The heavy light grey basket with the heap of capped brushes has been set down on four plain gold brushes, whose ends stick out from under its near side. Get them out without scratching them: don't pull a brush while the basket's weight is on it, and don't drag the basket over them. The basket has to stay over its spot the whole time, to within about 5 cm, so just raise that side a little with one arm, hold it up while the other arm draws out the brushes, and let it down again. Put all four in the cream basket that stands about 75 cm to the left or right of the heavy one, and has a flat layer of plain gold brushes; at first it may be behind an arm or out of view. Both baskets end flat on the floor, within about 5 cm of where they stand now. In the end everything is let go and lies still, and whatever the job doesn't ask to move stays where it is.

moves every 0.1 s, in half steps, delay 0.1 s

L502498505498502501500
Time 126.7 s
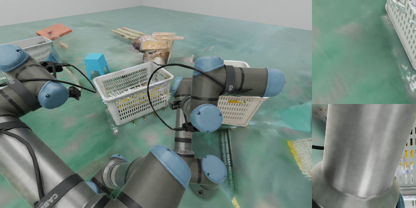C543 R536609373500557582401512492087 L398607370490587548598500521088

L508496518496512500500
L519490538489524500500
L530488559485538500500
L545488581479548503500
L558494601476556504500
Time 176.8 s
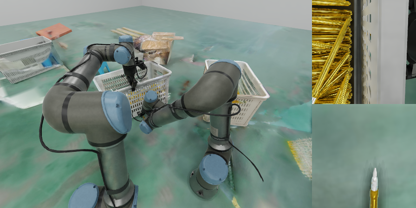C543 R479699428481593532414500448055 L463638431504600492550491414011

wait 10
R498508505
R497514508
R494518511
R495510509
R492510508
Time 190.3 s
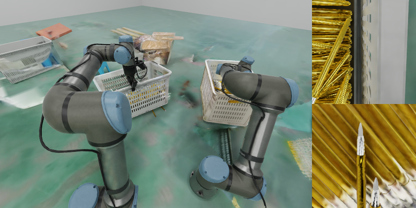C543 R648679487484597518424500435009 L463638431504600492550491414011

R500494500500500500540
R500486500500500500537
R500486500500500500525
R500490500500500500513
R500494500
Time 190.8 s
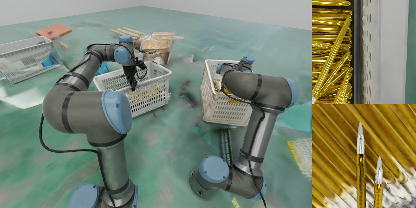C543 R648678487484597518424500435055 L463638431504600492550491414011

R500494500
R500494500
R500494500
R500496500
R500496500
R500496500
R500496500
R500496500
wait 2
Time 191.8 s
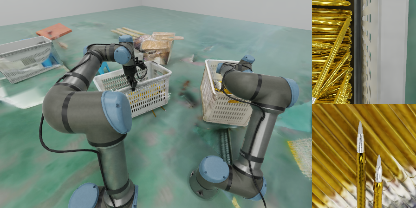C543 R648677487484597518424500435056 L464638431504600492550491414011

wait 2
R497490497
R484460488503502501500
R464418472505506502500
R442380453510510502500
R427352434512514503500
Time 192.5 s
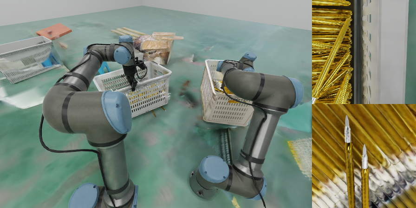C543 R644667484484596521423501436056 L464638431504600492550491414011

R414336414513516505500
R403330394514518507500
R399336376515518509500
R399348361517518508500
R402368353516518511500
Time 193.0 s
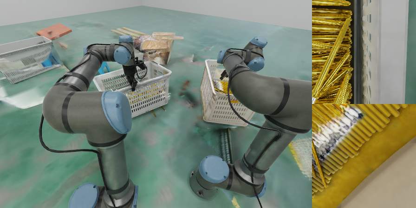C543 R624631461483593534415504448056 L464638431504600492550491414011

R408390351516516511500
R418414359514514511500
R430436371512512512500
R443456392509510511500
R459472417508508508500
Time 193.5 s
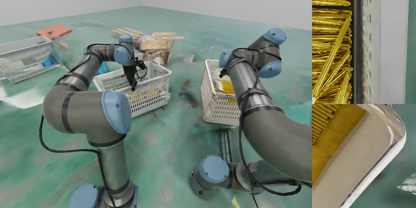C543 R605608429481586546409502459056 L464638431504600492550491414011

R476486450504504505500
R488496479
R496500495
hold
hold
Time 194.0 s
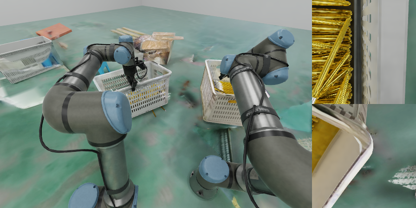C543 R601605420479584549408500461056 L464638431504600492550491414011

hold
R494510511
R473536538496500500500
R442576576491500500500
R400616605486500502500
R363648620485500500500
R323676618484500498500
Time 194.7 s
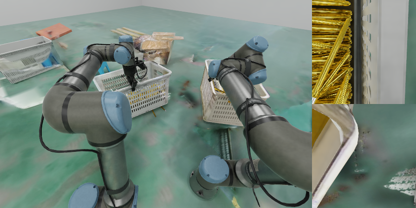C543 R588620434479587544408497461056 L464638431504600492550491414011

R288696600485500496500
R356630555490500498500
R346634533492502497500
R323652515493502494500
R340636510493500494500
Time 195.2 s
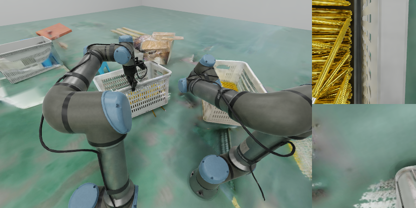C543 R550655451481591536408496462056 L464638431504600492550491414010

R352626487496500495500
R348630469498500496500
R305666444499500494500
R349634440
R390600444
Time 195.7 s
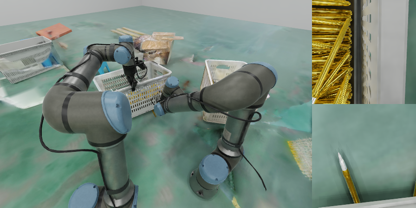C543 R511688445485593534407499462056 L463638431504600492550491414010

R435562463501500497500
R472528482
R494508496
hold
hold
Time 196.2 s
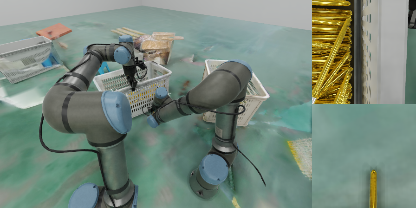C543 R499699439486593535407500462056 L463638431504600492550491414011

hold
R498512505
R498524510
R498522510
R496520511
R494522511
R496520511
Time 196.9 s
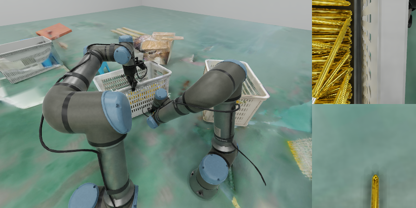C543 R499703440486593535407501462056 L463638431504600492550491414011

R497516508
R497514508
R495516509
R497514508
R496510506500498500491
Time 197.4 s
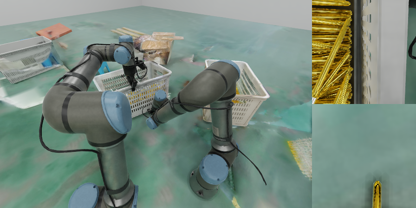C543 R498707442486593535407501462056 L464638431504600492550491414011

R497506503500498500491
R498502501501500502480
R500500500501500502488
R501502497500500500475
R500500500500500500485
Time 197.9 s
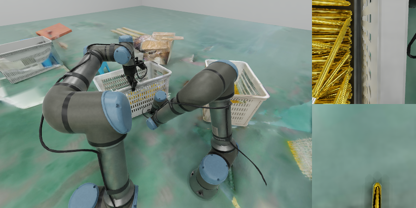C543 R498708442486593535408500462036 L464638431504600492550491414010

R501500497500500500464
R501498497498500501476
R501496497498500501478
R501496497500500500492
R505492491500500500493
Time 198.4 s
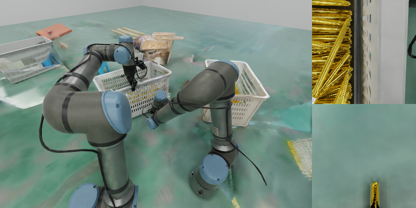C543 R498707442486593534408500462006 L464638431504600492550491414010

R505490487500500500493
R508486479
R510488474
R510490474
R510494474
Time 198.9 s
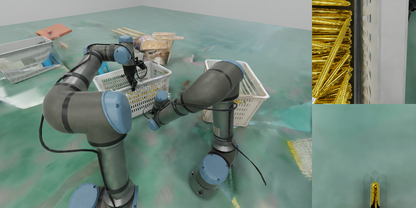C543 R500706438486593534408500462006 L464638431504600492550491414010

R509496472
R513496470
R509496476
R509496476
R508496474
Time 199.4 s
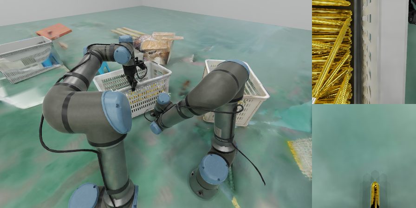C543 R503705432486593534408500462006 L464638431504600492550491414010

R511496471
R509496476
R511496475
R510496474
R511496471
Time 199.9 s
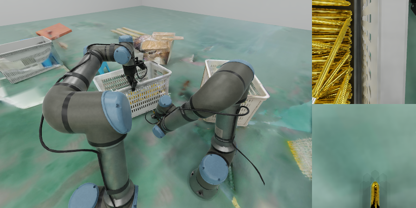C543 R505705426486593534408500462006 L464638431504600492550491414011

R508498474
R508496479500504500493
R509496481500506500493
R509494481500508500493
R506496484502506499493
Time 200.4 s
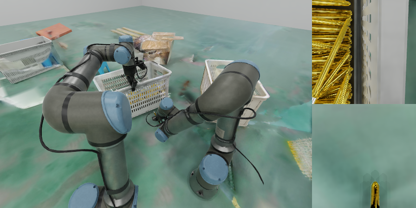C543 R508705420487593534407500464006 L464638431504600492550491414011

R505490482502510499493
R508486479500514500493
R508484483501514502493
R507482486500512500493
R507478486500512500493
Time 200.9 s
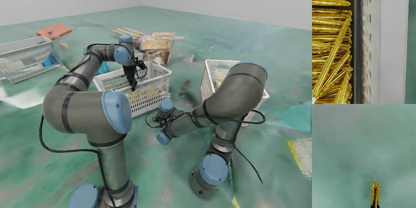C543 R509702416490593536404500473006 L464638431504600492550491414010

R507474482500512500493
R504484489501508502493
R502494495
hold
hold
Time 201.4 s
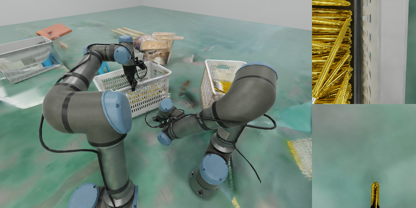C543 R510699414492593537402500479006 L464638431504600492550491414010

hold
R507488506
R527462516497498499493
R560420532496494500493
R594380539494492501493
R623352535495490504493
R641336516497490503493
